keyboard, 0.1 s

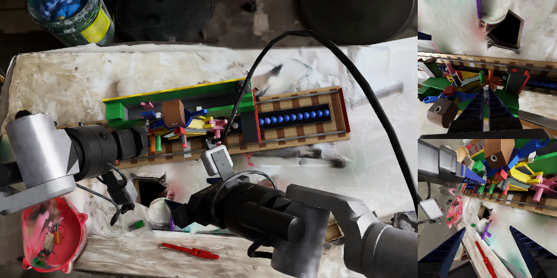R -170 764 112, -73 59 34, 68 57 46, 103. L -268 768 222, 24 92 30, -96 28 -8, 10. Camera 855, -16 95 27, 99 17 0

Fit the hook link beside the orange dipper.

L> x10
